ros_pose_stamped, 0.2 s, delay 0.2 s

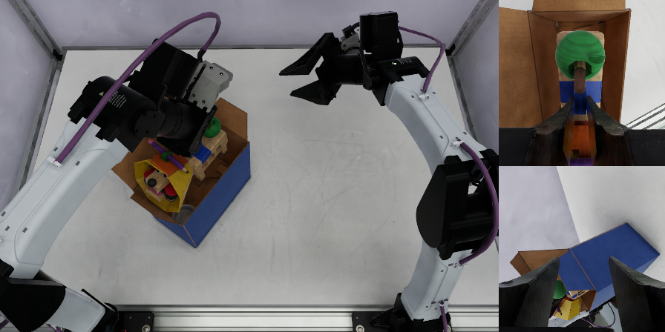R 475 -85 221, 44 74 -51, -27 -44 -86, 56. L 311 106 252, 41 -30 -86, -59 -81 0, 12. Camera -25 -3 869, 42 1 -91, 0 -100 -1
right_pose: {position: {x: 0.4745, y: -0.0854, z: 0.2209}, orientation: {x: -0.837, y: 0.233, z: -0.130, w: 0.478}}
right_gripper: {position: 0.0556}
left_pose: {position: {x: 0.3105, y: 0.1064, z: 0.2518}, orientation: {x: 0.916, y: -0.301, z: 0.251, w: 0.082}}
left_gripper: {position: 0.0121}

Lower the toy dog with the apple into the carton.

right_pose: {position: {x: 0.4745, y: -0.0854, z: 0.2209}, orientation: {x: -0.837, y: 0.233, z: -0.129, w: 0.477}}
left_pose: {position: {x: 0.3241, y: 0.0940, z: 0.2754}, orientation: {x: 0.896, y: -0.293, z: 0.315, w: 0.111}}
left_gripper: {position: 0.0000}
